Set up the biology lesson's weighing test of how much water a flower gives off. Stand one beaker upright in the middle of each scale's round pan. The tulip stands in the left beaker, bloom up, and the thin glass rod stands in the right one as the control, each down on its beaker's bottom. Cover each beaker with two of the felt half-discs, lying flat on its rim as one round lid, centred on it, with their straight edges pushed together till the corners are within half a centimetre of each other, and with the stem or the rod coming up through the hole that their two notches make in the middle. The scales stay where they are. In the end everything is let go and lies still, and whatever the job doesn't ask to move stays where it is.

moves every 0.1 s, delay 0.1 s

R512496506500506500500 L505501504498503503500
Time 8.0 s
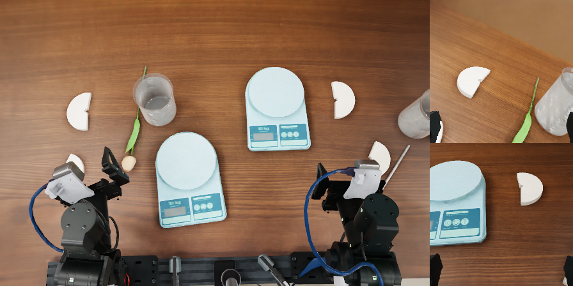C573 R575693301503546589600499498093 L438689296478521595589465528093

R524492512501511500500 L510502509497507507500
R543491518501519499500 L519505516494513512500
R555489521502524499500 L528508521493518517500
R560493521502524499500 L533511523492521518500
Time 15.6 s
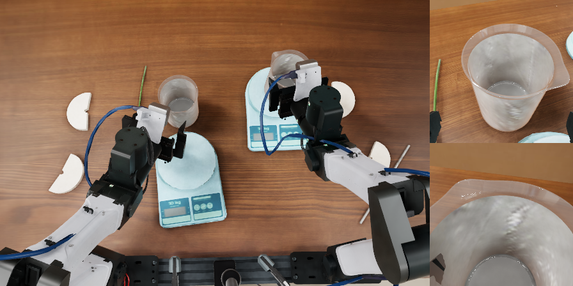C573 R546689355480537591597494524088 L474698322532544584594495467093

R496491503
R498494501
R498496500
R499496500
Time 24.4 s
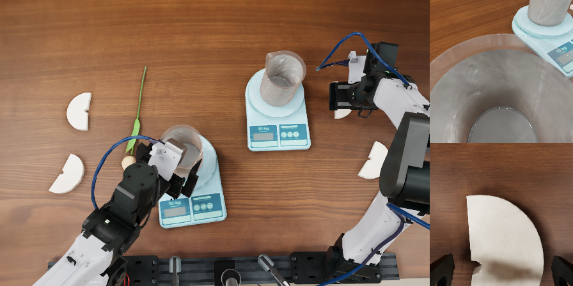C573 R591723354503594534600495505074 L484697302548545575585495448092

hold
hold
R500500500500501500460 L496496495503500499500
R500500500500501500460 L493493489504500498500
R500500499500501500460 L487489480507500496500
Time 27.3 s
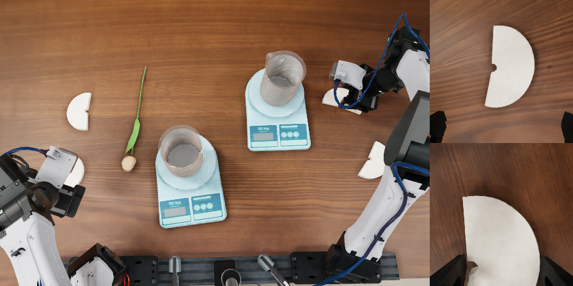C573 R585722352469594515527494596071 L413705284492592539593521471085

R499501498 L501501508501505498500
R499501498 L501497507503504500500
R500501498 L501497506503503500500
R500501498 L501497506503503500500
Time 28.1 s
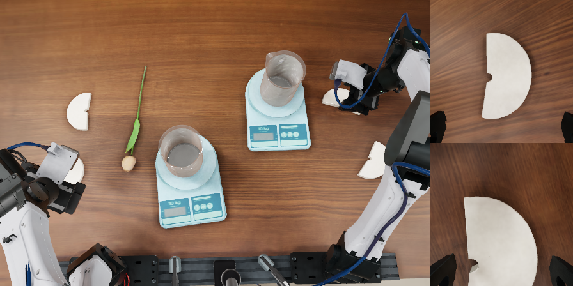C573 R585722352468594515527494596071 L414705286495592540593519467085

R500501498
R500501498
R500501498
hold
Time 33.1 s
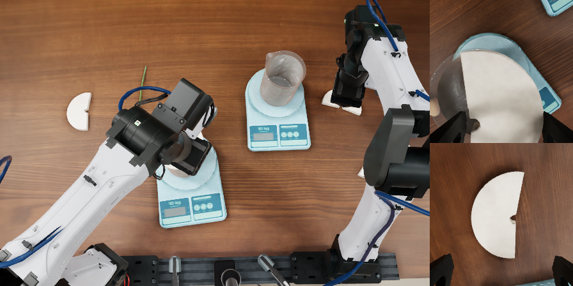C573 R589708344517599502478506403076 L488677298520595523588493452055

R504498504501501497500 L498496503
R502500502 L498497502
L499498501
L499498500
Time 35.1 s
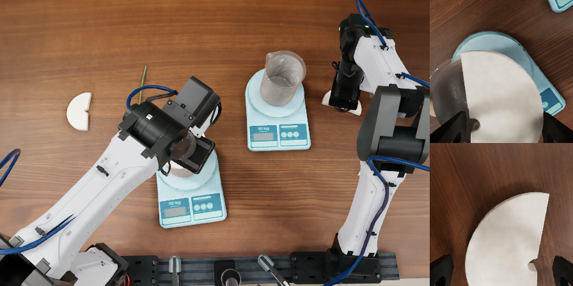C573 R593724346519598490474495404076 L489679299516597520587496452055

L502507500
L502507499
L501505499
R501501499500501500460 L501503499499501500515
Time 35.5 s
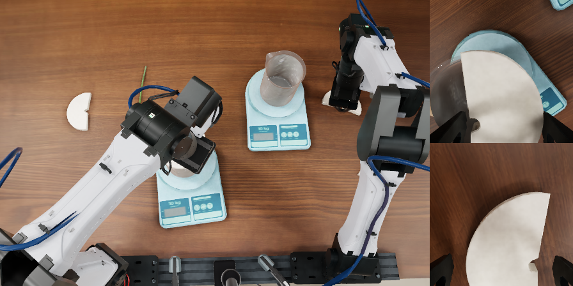C573 R593724346519598490474495404076 L489680299515597519587496451055

R501500499500500500460 L501503499499500500515
R500500499500500500460 L500503499499500500513
R500500499500500500460 L500502499
R500500499500500500460
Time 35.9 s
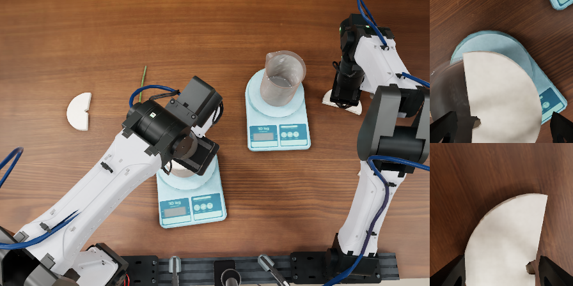C573 R593724346519598490473495404055 L489680299515597519587496451068

R500500499500500500460
L499495499501500499500
L500488500503500497500
R500492499502500500490 L499474500508500494500
R500483499504500500490 L499461501513499490500
R498466499506495500490 L489453503519497487494
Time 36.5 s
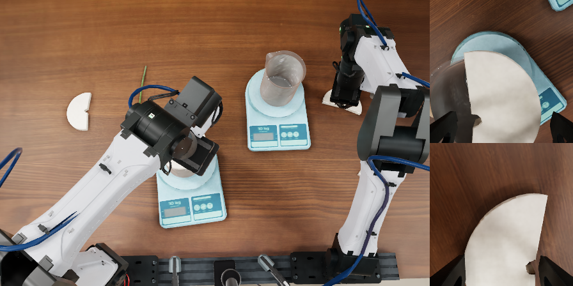C573 R593724345519598490473495404055 L489677299518596522587495450068

R497448500508489499490 L479453506522495485494
R491430503508473499490 L461472509522490488489
R485422501506459499490 L448491512520486491492
R478424501504448498490 L443512513517484494489
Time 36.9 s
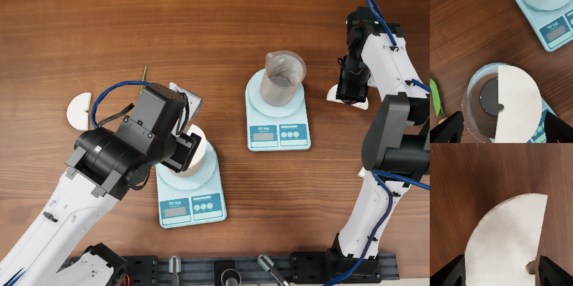C573 R593707345521598498495499400055 L478667303529580553591494460054

R469426504504442497490 L443522513515484497493
R459429504505438497490 L447533513512484499489
R454432502506436498490 L452539513509485500492
R447436500507436498490 L459546513506487500492
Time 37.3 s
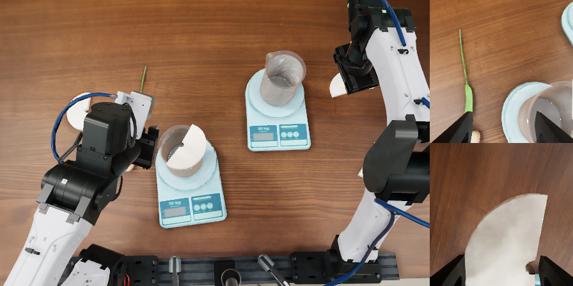C573 R585691348521597510544500410055 L464677309520569569597496476042

R443440499508435499490 L464549513503488500495
R436447498508435499490 L475553512499491499500
R433452497508435498490 L484558513496493499500
R431463497508434497490 L491558513491496499500
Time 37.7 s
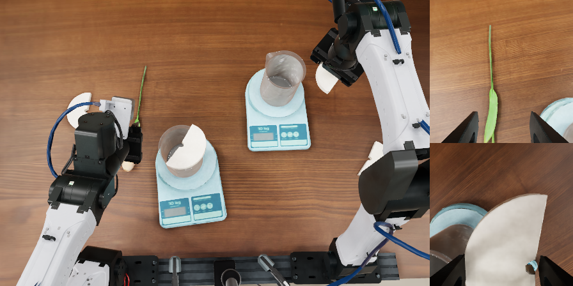C573 R567678350512596524588501452055 L455693316512566574599497487038

R432470496507434496490 L493554512488496499500
R441486499504441496490 L493538510489496499500
R449498502501448495490 L493525508491496499500
R463511503498464496490 L494507508496496499500
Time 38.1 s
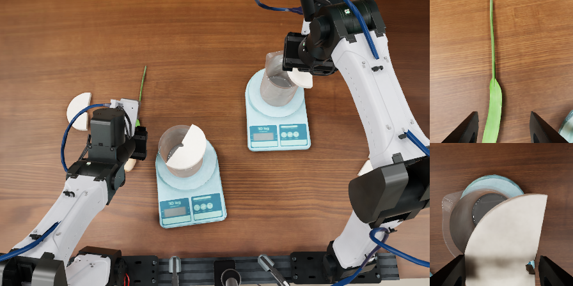C573 R547673352500595531600497508055 L454710317510577563599497489038

R471521503495476497490 L495495510501497498500
R480513501496486500490 L496489510503497498500
R485501501499491502490 L496490509503497498500
R488493500501494503490 L496490509503497498500
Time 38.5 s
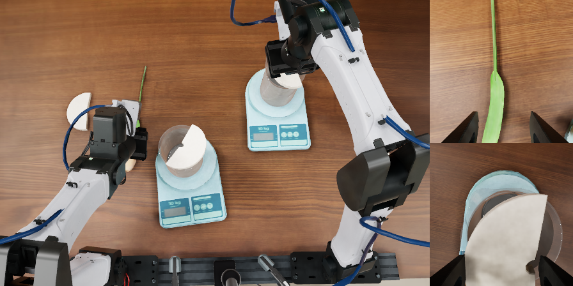C573 R542681353500597525597493525055 L454711318509578562599496490038

R489491499502495503490 L497490509503497498500
R489493499501495503490 L497492507503498498500
R489493498501496503490 L499495504
R490494499501496503490 L499497502
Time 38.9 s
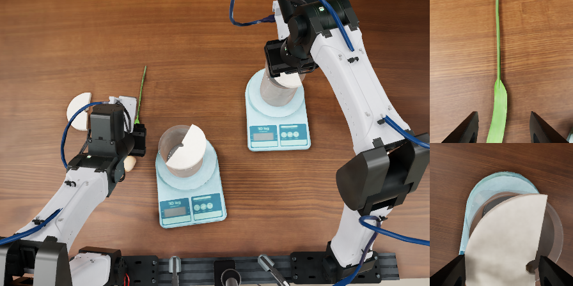C573 R541680353499597526596494527055 L453709320509576564600495492038

R493496499500498502490 L500498501
R497497499
R499498500
hold
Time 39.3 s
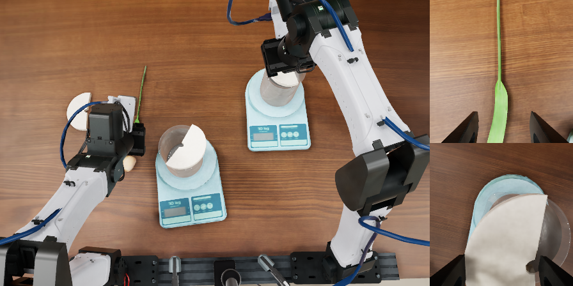C573 R539679353497597526596496529055 L453709320509576564600495492038

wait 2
R499504501500499499490 L500505505498500501500
R497507502499499499490 L500512509495500501500
R496512502498498499490 L499523516491499501492
R496518503497498499490 L498533519488498501492
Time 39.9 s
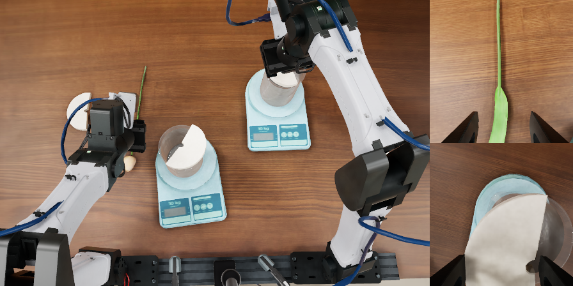C573 R538679353497597525595496530055 L453711323509578562600495492034

R497518503496499498490 L498532515489498501495
R498517502496499499490 L499528510490499501500
R499512501 L499521504493499501500
R500506501 L499517501494499501500
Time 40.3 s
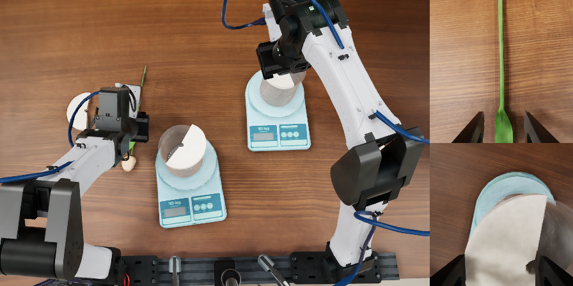C573 R537684353497598522595496531055 L453718329508584554600494494029

R500504501 L499513497495500501500
R501504501 L499510497496500501500
R501504501 L499508496497500501500
R501504501 L498508495497499501500
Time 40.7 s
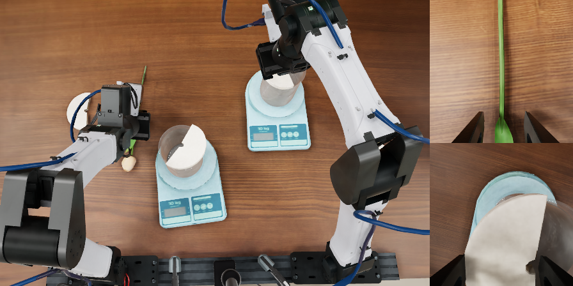C573 R537684353497598522595496531055 L453720329508584553600494494029

R501504501 L498508495497499501500
R501503501 L498508495497500501500
R501502500500501499514 L499508495497500501472
R501500500500501500514 L499506496498500501472
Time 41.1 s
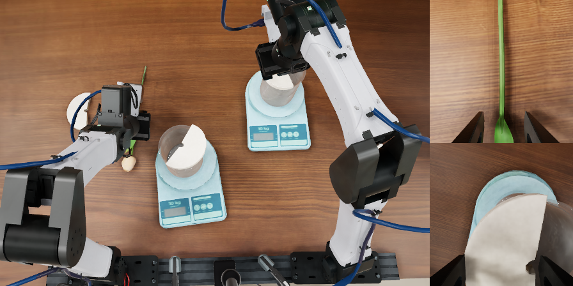C573 R537684353497598521595496532055 L453721329508585552600494494010

R501500500500501500512 L499504497498500501491
L499503497
L500503497
L500503497
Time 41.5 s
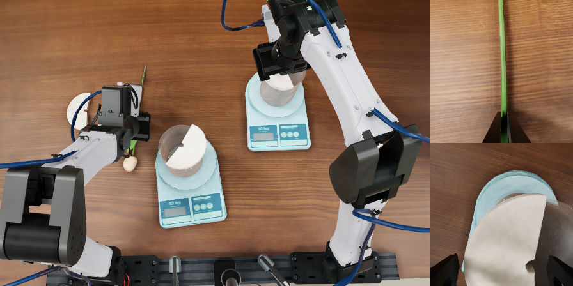C573 R537684353497598521595496532067 L453721329508585552600494494004

R501494500502500500500 L500503497
R500488500504500501500 L500503497
R501474500507500502500 L500493498502500500497
R502461500511501503500 L500484499505500500497
R514450496513503504500 L499467498507498497497
R527441494515506505500 L499450499510496493497
R546451489512510503492 L498433502509489485497
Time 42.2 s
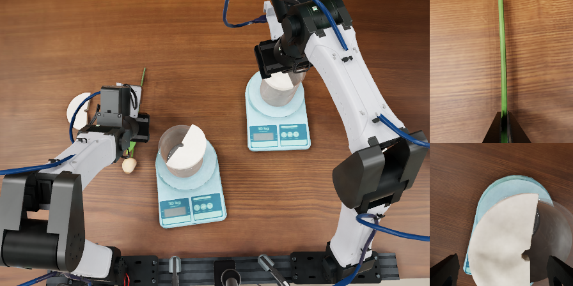C573 R539675353495596529595496530067 L452716327508585552600494495004

R561468485507513502492 L499426504505483477497
R566489481501515500490 L504418508504479470497
R566499480499515500494 L509411511504476466497
R563504476497515500492 L514409505502475463497
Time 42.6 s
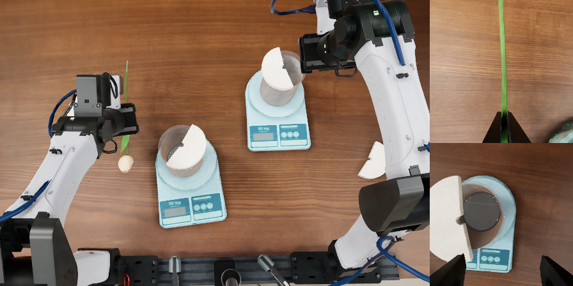C573 R562670349500595532599496511054 L451697324515586549595473517004

R562505474497516500495 L517409502501473462497
R559507471496516500492 L520410497499472460497
R557510469496516500494 L522411493496471459497
R555515468495516501492 L525413489493471458497
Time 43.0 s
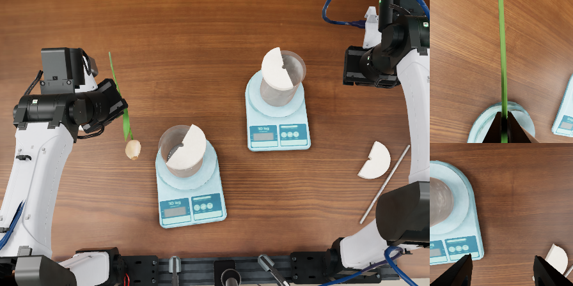C573 R584675341507597525599496490044 L456673321530582548571447547004

R553517467494516501495 L527414486491472458497
R551520466494516502494 L529418482488473458497
R549523465494516502500 L530421480485473458497
R546527465493516503500 L532429478481475458497
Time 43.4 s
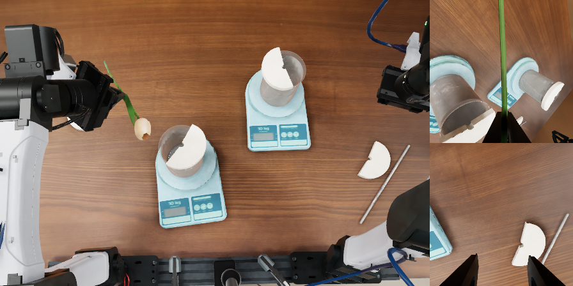C573 R604684329509599513595496470036 L464650315546576546530438572004

R544529465492516504500 L532435477478476458497
R541536469492515504500 L534446477473479460497
R538544471490514506500 L536453477469482461497
R528548475488510507500 L538471478468488465497
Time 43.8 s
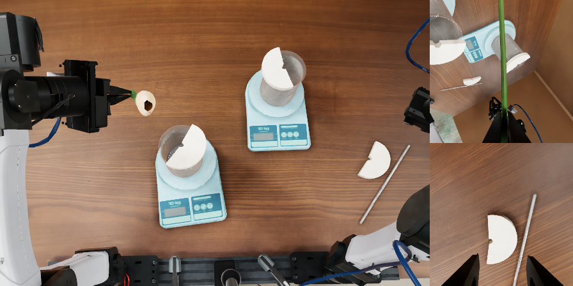C573 R620695319507600504587496451036 L472633309562568539489458590004

R520545479489507507500 L540486478468493469497
R511534486492504506500 L535500481474499478497
R505525489493502505500 L528510484479502485497
R501514492496500503500 L519508490488502491497
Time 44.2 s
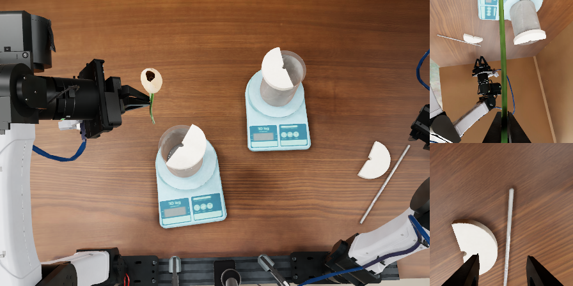C573 R626707314500600493584496445036 L480632305575562525477488597004

R500507495 L512502493494502494497
R499503496 L509496495498501495497
R499503496 L507496496500501496497
R499503496 L507496496500502496497
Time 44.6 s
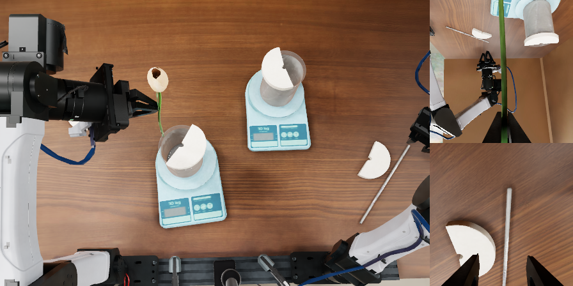C573 R626708313499600492584497445036 L482634304576562522477495597004

R499503496 L507496496501502496497
R500503496 L506496496501502497497
R500502497 L504496497
L502496497
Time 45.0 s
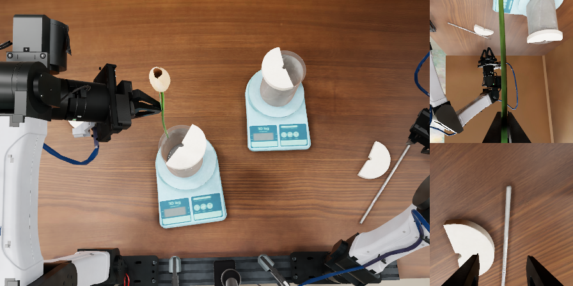C573 R626709312498600492584497446036 L483634304578559520478496598004

L500497498
L500497498
L500498498
L500499499
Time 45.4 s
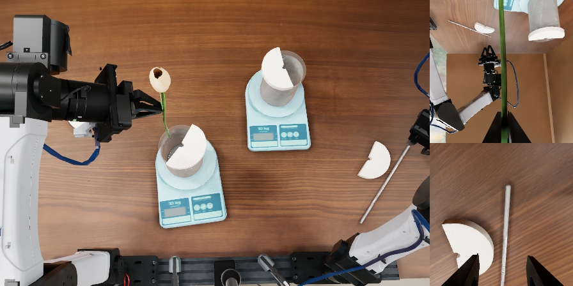C573 R626709312498600491584497446036 L483633304578559520478495598004

L499500499
L499500500
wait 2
R500507499498501502500 L499506501
R501515499496501503500 L499512501
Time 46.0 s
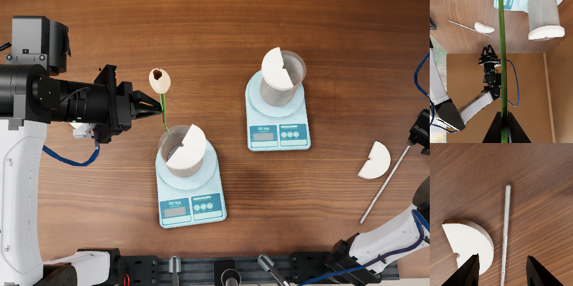C573 R626709312498600491584497446036 L483633303578559520479495598004

R501529498492501506493 L499522502
R502537498490501507493 L498528502
R503534500492501506495 L498534501
R504525502494501504500 L499536500
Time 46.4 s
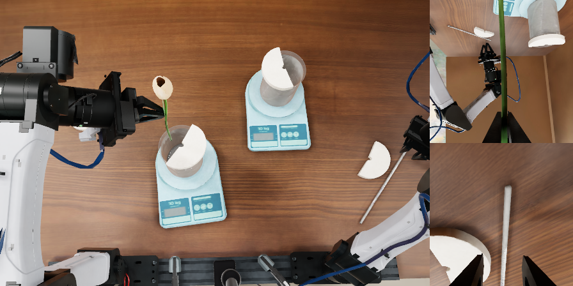C573 R624722309490597480584498445029 L484642304578559520479495598004

R505514505497500502500 L499536500
R505509506 L499535499
R505504506 L500530499501498500497
R504501506 L500526499
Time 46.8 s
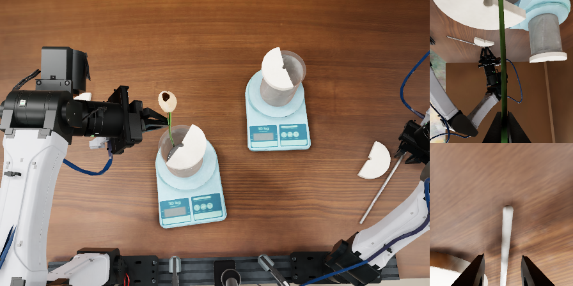C573 R624726309487596476584498445029 L484654304578558521479493597004

R504500505 L500522498500497500497
R504500505 L501521499500497500497
R504500505 L501521499499497500497
R504500505 L501522499499497500497
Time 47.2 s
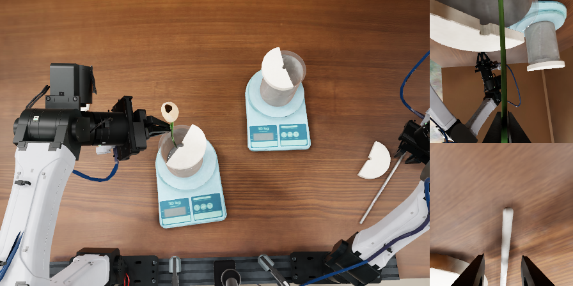C573 R625726309487596477584498445029 L484661304578557525476491597004

R503500504500500500471 L500519499499497501497
R502500503500500500471 L500516498499497501497
R501500501500500500492 L500510499499497501497
L499506500498498502497
